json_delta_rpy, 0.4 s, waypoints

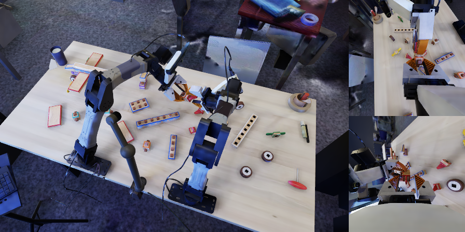R 381 -121 186, 28 84 -47, 5 -50 -86, 58. L 394 -75 170, -7 -77 -64, -96 22 -16, 31. Camera -246 -248 1037, 51 17 -85, 32 -95 0

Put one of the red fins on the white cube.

{"right": {"position": {"x": 0.1, "y": 0.2, "z": -0.1}, "grip": 0.19}, "left": {"position": {"x": 0.0, "y": 0.0, "z": 0.2}, "rotation": {"roll": 0.1, "pitch": 0.0, "yaw": 0.1}, "grip": 0.00}}
